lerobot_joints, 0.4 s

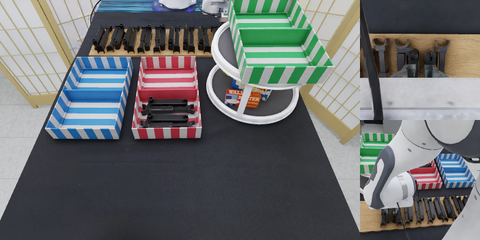R joints 29 6 7 -159 12 155 67, 279 211 88, -17 -2 -98, -5 100 -1, 18. Camera 1133 71 566, -59 -3 -81, -5 100 0
{"j1.pos": 28.9, "j2.pos": 5.8, "j3.pos": 7.5, "j4.pos": -158.7, "j5.pos": 11.9, "j6.pos": 155.2, "j7.pos": 66.7, "grip.pos": 23}

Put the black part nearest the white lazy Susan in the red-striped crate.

{"j1.pos": 30.7, "j2.pos": 6.9, "j3.pos": 9.4, "j4.pos": -157.8, "j5.pos": 13.2, "j6.pos": 155.7, "j7.pos": 69.3, "grip.pos": 22}
